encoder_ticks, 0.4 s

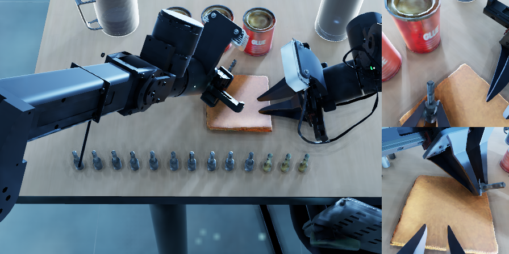R joints 3 141 103 -46 -64 -87, 456 -115 15, -5 90 -44, 100 6 1, 20. L joints -33 136 97 -3 10 9, 499 -45 24, 53 -54 -66, -70 -71 2, 12. Camera -6 -11 698, 52 2 -86, 3 -100 0
2087,3656,3221,1526,1319,1063,20,1673,3592,3155,2015,2158,2151,12

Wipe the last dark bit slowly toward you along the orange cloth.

2086,3659,3216,1530,1334,1061,20,1666,3557,3114,1956,2212,2158,0
